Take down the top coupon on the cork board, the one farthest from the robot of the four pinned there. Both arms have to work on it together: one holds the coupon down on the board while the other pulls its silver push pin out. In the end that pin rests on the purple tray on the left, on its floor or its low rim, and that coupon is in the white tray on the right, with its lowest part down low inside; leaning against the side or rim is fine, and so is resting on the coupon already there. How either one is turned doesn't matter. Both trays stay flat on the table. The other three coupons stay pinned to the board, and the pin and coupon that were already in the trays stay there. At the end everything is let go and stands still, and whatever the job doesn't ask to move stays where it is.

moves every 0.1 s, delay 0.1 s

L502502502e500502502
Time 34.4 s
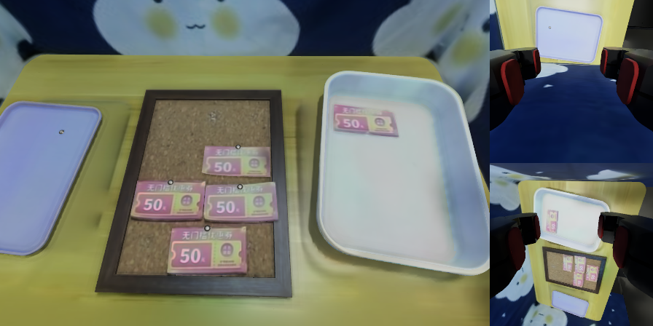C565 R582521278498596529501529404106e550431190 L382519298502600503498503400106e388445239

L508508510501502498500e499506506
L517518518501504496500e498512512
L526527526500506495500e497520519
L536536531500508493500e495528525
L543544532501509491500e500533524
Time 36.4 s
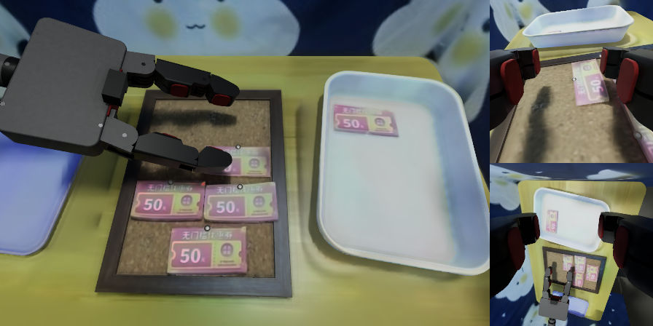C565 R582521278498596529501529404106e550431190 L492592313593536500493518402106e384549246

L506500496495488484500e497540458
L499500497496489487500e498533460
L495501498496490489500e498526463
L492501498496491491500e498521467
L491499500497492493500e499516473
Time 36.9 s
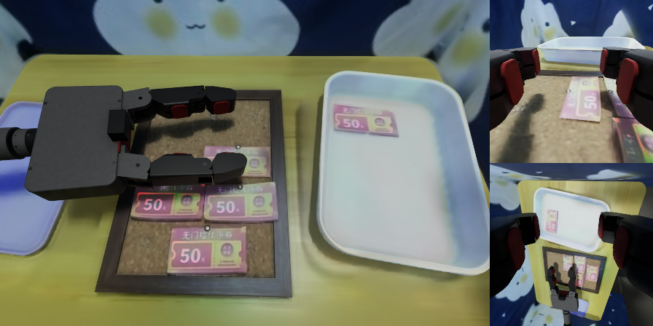C565 R582521278498596529501529404106e550431190 L493592311598512517516509402106e383568226

L493501500497494495500e499511480
L495500501499497497500e499505489
L498500502e499502497
L499499502
hold
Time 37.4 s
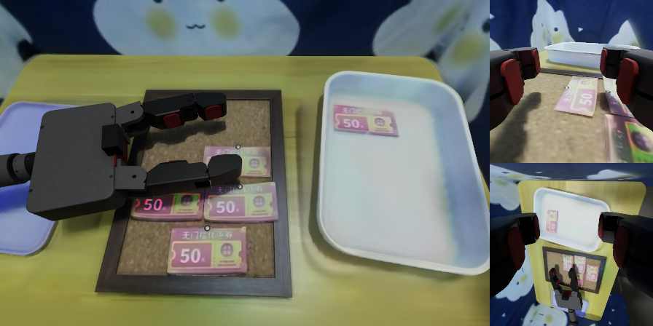C565 R582521278498596529501529404106e550431190 L491593310597506524523504403106e383572218

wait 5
R492507505500500502500 L500501500
R483513509499500504500
R471522514498500507500 L500502500
R463529519498500508500 L500503501
R459532522499500509500e512497515 L500504501
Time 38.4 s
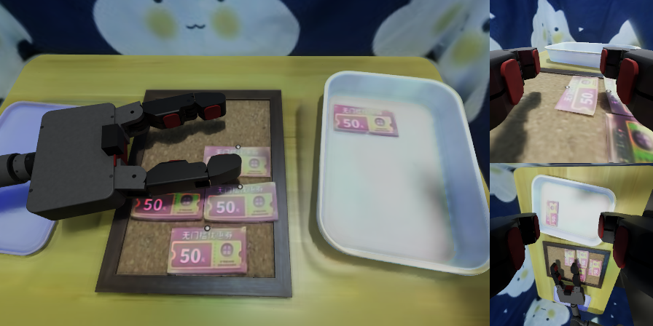C565 R574528283491596528499528404106e551431194 L491593311597506524524504403106e382572218

R458534523498500510500e517495517 L500504501
R456534524498500511500 L500504500
R456536522498500511500 L499503500e494500498
R457535523498500510500 L499504501e493500498
R457535523498500510500 L500504501
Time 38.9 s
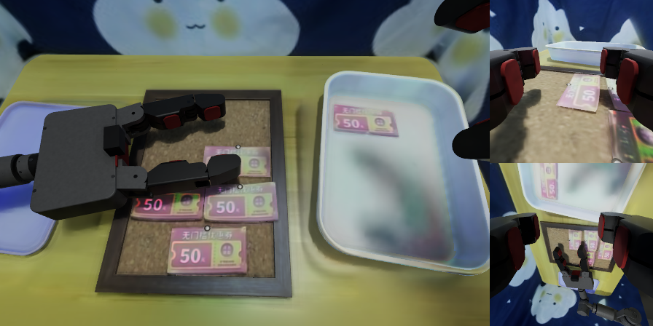C565 R549548296472593524494523403106e557432208 L490595311597506524524504403106e381572219

R457535522498500510500e516508533 L500504500
R457536522498500510500e518510535 L500504501501499501500
R458536523498500510500 L500504501
R458537522498500510500 L499504500
R459539521498500510500 L499504500
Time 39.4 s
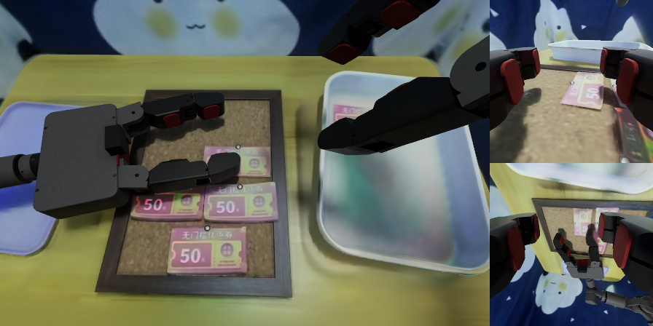C565 R528565308456587521491519402106e562439225 L490596313597507525525506403106e381572219

R460540521498500510500 L500504501
R467540517498500508500 L500503500
R474538512498500506500 L500503500
R485534507499500503500 L500503500e495498502
R494530504 L500503500e494498502
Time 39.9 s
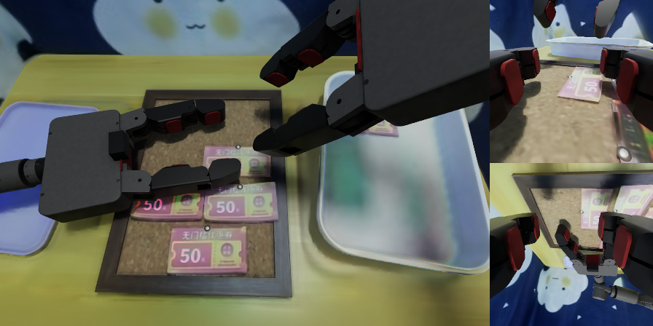C565 R510585317444581519488515402106e565453243 L490598312597507525525505403106e381572219

R498524501e507513511
R500517500e507509508
R501509500
R500503500
hold
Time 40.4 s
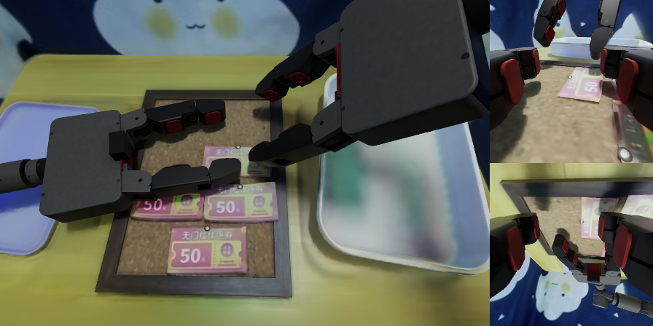C565 R510594317444581518488514402106e567459247 L490599312597507525525505403106e379571219

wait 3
R500505502500501499500
R501509504499502497500
R500510503499501497500
R500511500
R500510499
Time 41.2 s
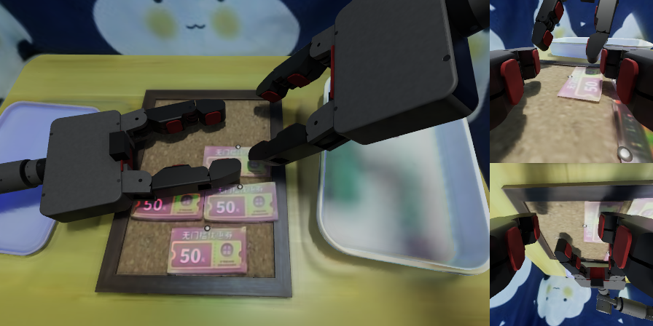C565 R510598319446582519487514402106e565461248 L490599312597507525525505403106e379571219

R500508500
R500505500
R500504500
R500502500e505499501
Re505498501
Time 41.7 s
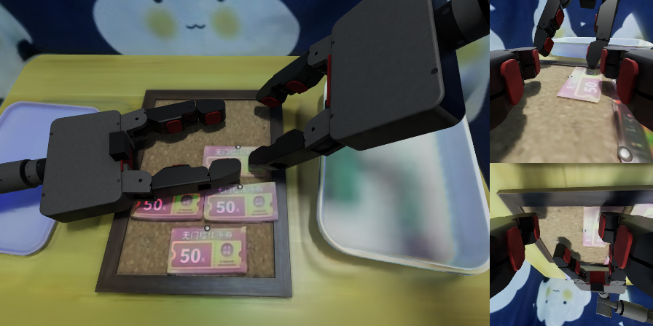C565 R510600319447582519487514402106e565462249 L490599312597507525525505403106e379571219

hold
hold
hold
L505504501500500500464
L511508502499501500464
L513509503499501500479
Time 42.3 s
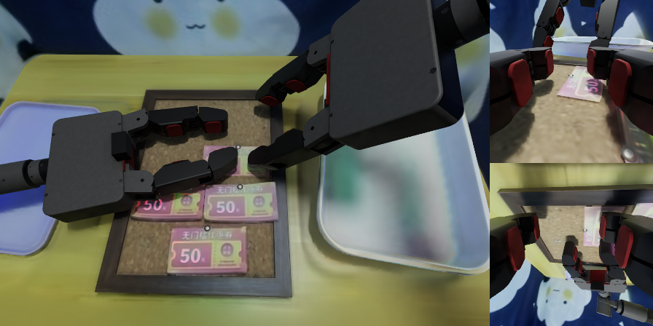C565 R509600319446582519487514402106e566462249 L491600312597507525525505403063e380571220

L513507504500500500485
L510507502500500500496
L506507501500500500482
L504505501500500500509
L502503501
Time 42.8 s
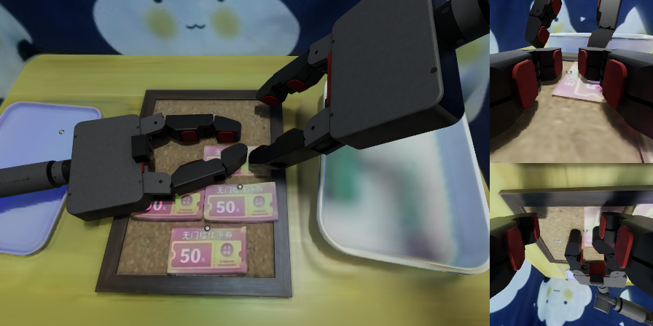C565 R510600319447582519487514402106e566462249 L497604313597507524524504403033e383569224

L503503501500500500477
L504502501500500500484
L506502501
L508501502
L506500502500500500505
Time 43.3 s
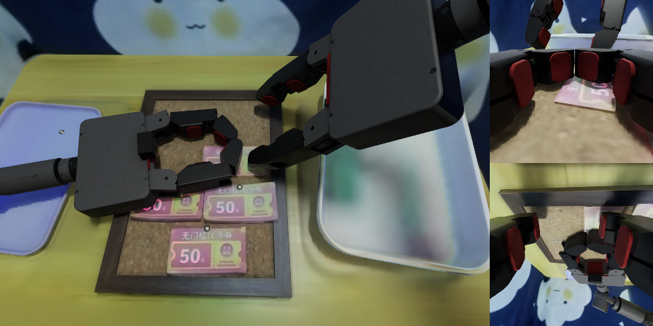C565 R510600319446582519487514402106e566462249 L499604315597506524524505403001e384567226

L504501501500500500505
L502501501
hold
hold
hold
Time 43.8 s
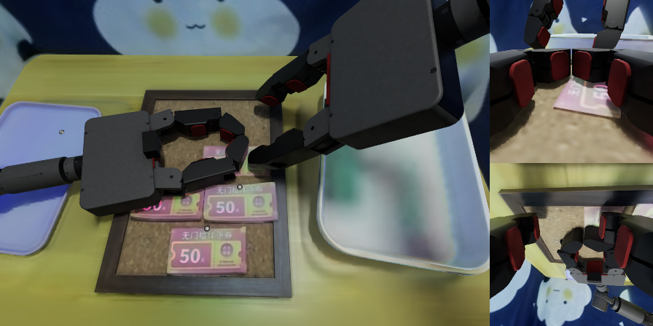C565 R510600319446582519487514402106e566462249 L500604315597506524524505403002e385567227

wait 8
L497499499500500500514
L493497498500500501514
L492498497
L492501497
L495502499
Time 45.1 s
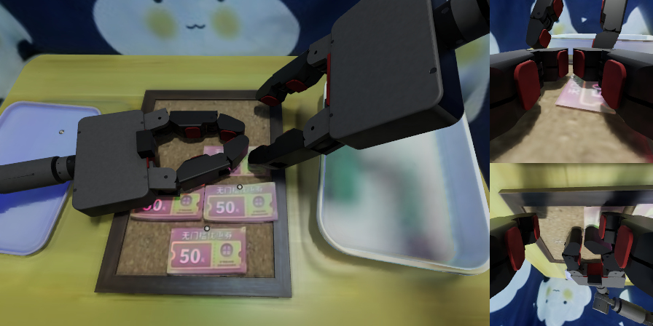C565 R510600319446582519487514402106e566462249 L498603314597507525524505403008e384568225

L497503499500500500510
L499500500500500500512
L500500500500500500509
hold
hold
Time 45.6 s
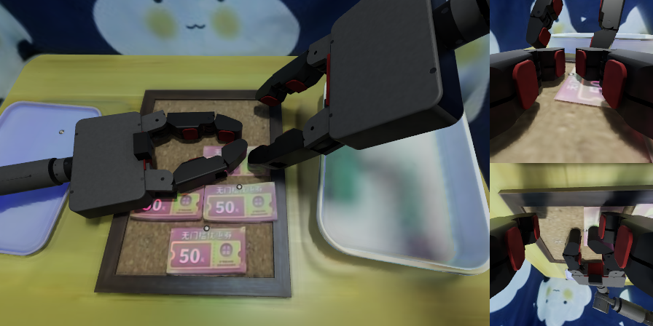C565 R509600319446582519487514402106e566462249 L497604314597507524524505403022e383568225

hold
hold
hold
hold
L500500500500500500505
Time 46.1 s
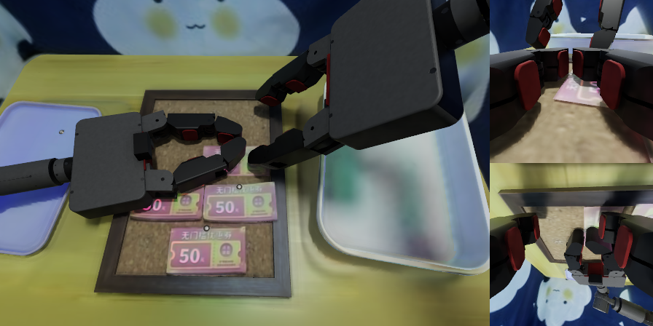C565 R509600319446582519487514402106e566462249 L497603314597507524524505403010e383568225

L500500500500500500507
L500500500500500500508
L500500500500500500513
L500499500500500500513
L500501500500500500507
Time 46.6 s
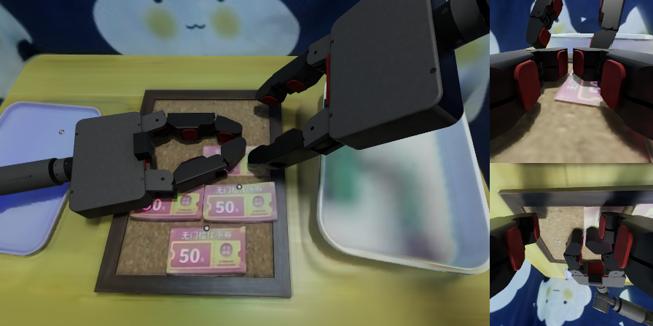C565 R509600319446582519487514402106e566462249 L497604314597507524524505403018e383568225

hold
hold
hold
hold
hold
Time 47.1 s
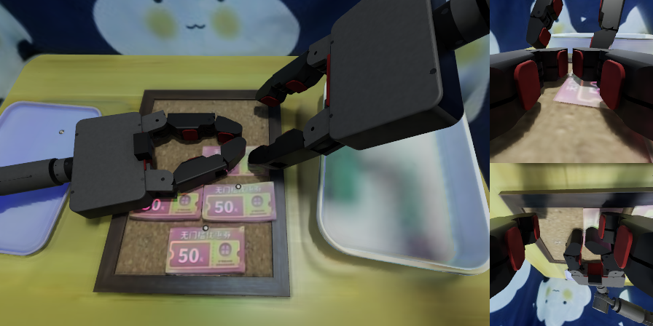C565 R510600319446582519487514402106e566462249 L497604314597507524524505403011e383568225

hold
L500499500500500500508
L500499500500500500513
L500500500500500500513
L500501500500500500509
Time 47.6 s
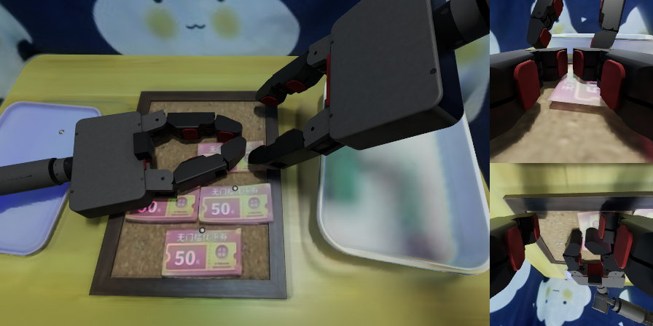C565 R510600319446582519487514402106e566462249 L497603314597507524524505403018e383568225

hold
hold
hold
hold
hold
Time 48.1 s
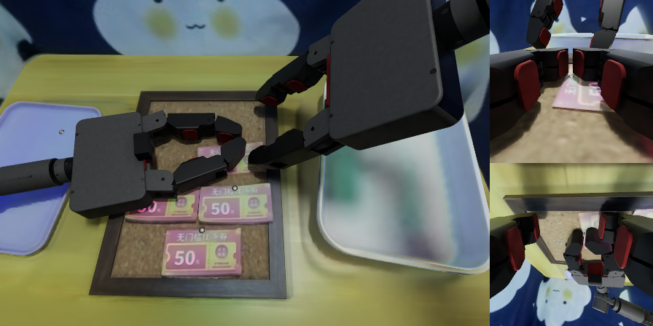C565 R510600319446582519487514402106e566462249 L497604314597507524524505403008e383568225

L500500500500500500507
L500500500500500500510
L500499500500500500509
L500500500500500500513
L500500499500500500513
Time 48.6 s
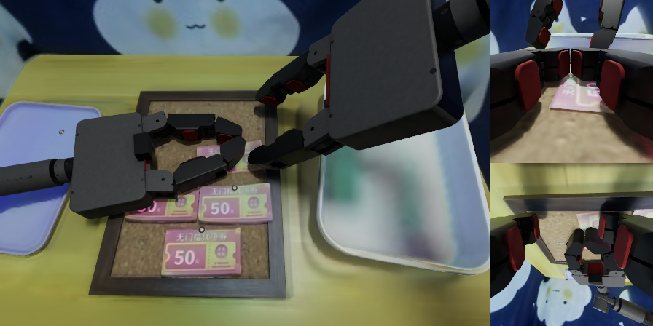C565 R509600319446582519487514402106e566462249 L497604314597507524524505403010e383568225

L500500500500500500507
hold
hold
hold
hold
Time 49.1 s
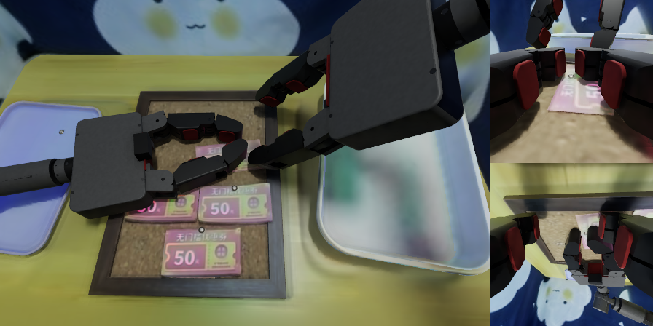C565 R509600319446582519487514402106e566462249 L497604314597507524524505403022e383568225

hold
hold
hold
hold
L500500500500500500505
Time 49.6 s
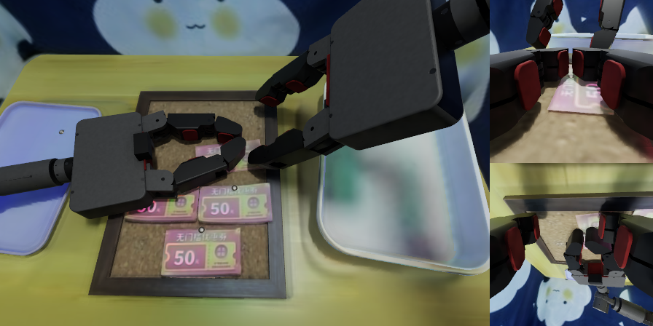C565 R509600319446582519487514402106e566462249 L497604314597507524524505403010e383568225

L500500500500500500507
L500500500500500500508
L500500500500500500513
L500500500500500500513
L500500500500500500513
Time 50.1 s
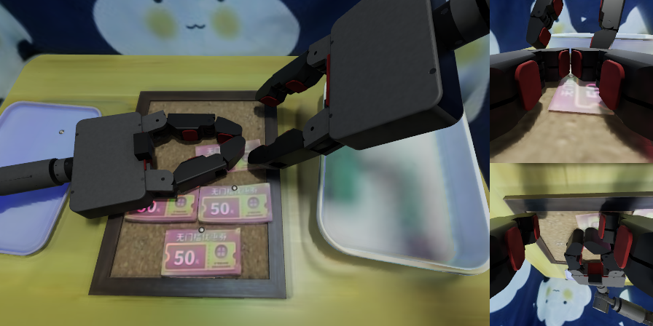C565 R509600319446582519487514402106e566462249 L497604314597507524524505403013e383568225

L500500500500500500508
L500500500500500500509
hold
hold
hold
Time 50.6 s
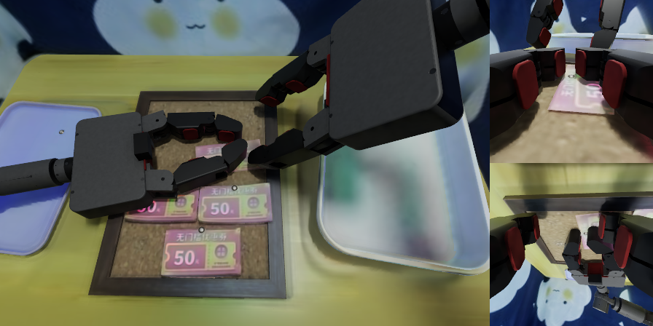C565 R509600319446582519487514402106e566462249 L497604314597507524524505403019e383568225

hold
hold
hold
L500500500500500500507
L500500500500500500510
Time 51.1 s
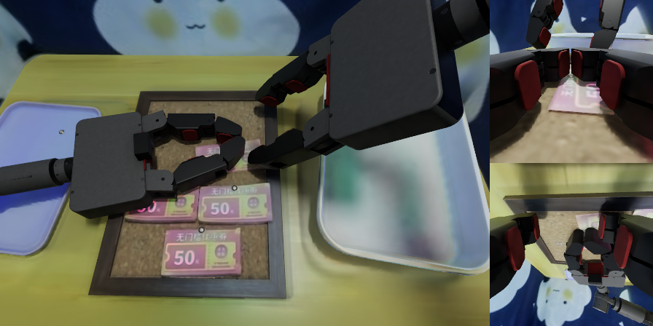C565 R509600319446582519487514402106e566462249 L497604314597507524524505403009e383568225

L500500500500500500513
L500500500500500500513
L500500500500500500507
L500500500500500500509
hold
